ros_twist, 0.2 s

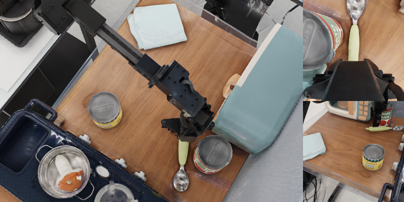R 456 -4 47, 2 -1 -100, -83 -55 0, 38. Camera 503 -186 796, -18 24 -95, 80 59 0

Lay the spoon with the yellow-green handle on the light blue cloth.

twist: {linear: {x: 0.003, y: -0.001, z: -0.089}, angular: {x: 0.02, y: 0.04, z: 0.00}}
gripper: {position: 0.038}
